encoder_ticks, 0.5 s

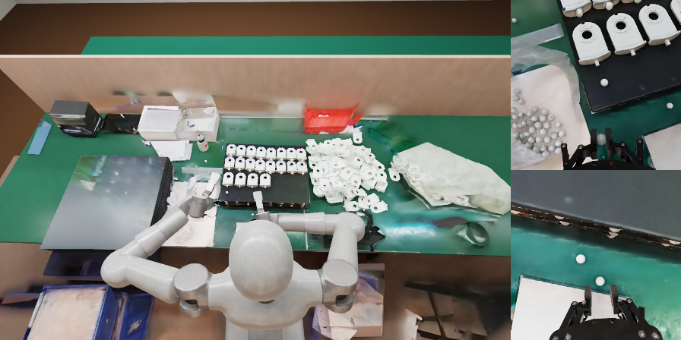R joints 59 21 -94 -101 121 12 -74, 380 11 50, 40 8 -91, 19 -98 -1, 25. L joints -58 66 73 -114 -108 44 41, 445 222 155, 47 -16 -87, -31 -95 1, 11. Camera -81 14 1349, 51 1 -86, -3 -100 -2
2716,2286,974,899,3422,2181,1208,25,1392,2794,2880,753,816,2551,2515,11

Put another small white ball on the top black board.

2724,2258,923,981,3416,2168,1278,20,1339,2513,2904,969,736,2595,2644,0
